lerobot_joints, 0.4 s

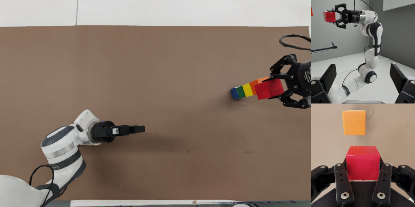R joints 1 1 1 -101 8 100 77, 562 -340 270, -3 14 -99, -97 -25 -1, 49. L joints -16 16 0 -140 -117 67 64, 446 61 238, 7 -86 51, -2 51 86, 87. Camera 465 5 752, 12 -1 -99, -1 -100 1
{"right_j1.pos": 1.3, "right_j2.pos": 0.7, "right_j3.pos": 0.8, "right_j4.pos": -100.5, "right_j5.pos": 8.3, "right_j6.pos": 100.4, "right_j7.pos": 76.7, "right_grip.pos": 56, "left_j1.pos": -15.6, "left_j2.pos": 16.4, "left_j3.pos": 0.2, "left_j4.pos": -139.8, "left_j5.pos": -116.5, "left_j6.pos": 67.5, "left_j7.pos": 64.4, "left_grip.pos": 100}

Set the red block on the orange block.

{"right_j1.pos": 1.1, "right_j2.pos": 5.7, "right_j3.pos": 0.0, "right_j4.pos": -99.5, "right_j5.pos": 0.3, "right_j6.pos": 105.5, "right_j7.pos": 77.4, "right_grip.pos": 11, "left_j1.pos": -15.8, "left_j2.pos": 15.0, "left_j3.pos": 0.6, "left_j4.pos": -141.2, "left_j5.pos": -116.4, "left_j6.pos": 67.9, "left_j7.pos": 65.1, "left_grip.pos": 100}
